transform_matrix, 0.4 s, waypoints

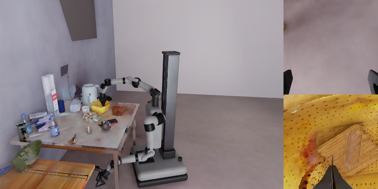R 497 -256 56, 0 -1 -100, 73 68 -1, 1. L 589 276 -406, 73 14 -67, -2 -98 -22, 89. Base. Camera 486 1583 825, -19 -92 -34, -98 20 0
right matrix: -0.678 0.735 0.002 0.497 0.735 0.678 -0.013 -0.256 -0.011 -0.007 -1.000 0.056; gripper: 0.001
left matrix: 0.679 -0.017 0.734 0.589 -0.172 -0.976 0.137 0.276 0.713 -0.219 -0.666 -0.406; gripper: 0.089
base: 0.000 0.000 0.000

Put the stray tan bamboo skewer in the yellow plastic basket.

right matrix: -0.666 0.746 0.007 0.499 0.746 0.666 0.002 -0.250 -0.004 0.007 -1.000 0.048; gripper: 0.000
base: 0.000 0.000 0.001
